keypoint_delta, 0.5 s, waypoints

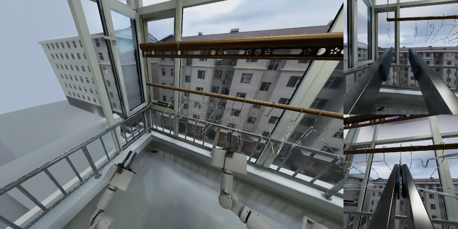R 327 385 482, 24 -65 72, 94 -3 -35, 2. L -245 545 491, 34 -40 85, 93 0 -37, 28. Base. Camera 470, 0 47 88, 100 0 0

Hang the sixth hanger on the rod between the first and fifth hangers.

R487476469503500498495500501 L500500500504499498496500502 B500500500
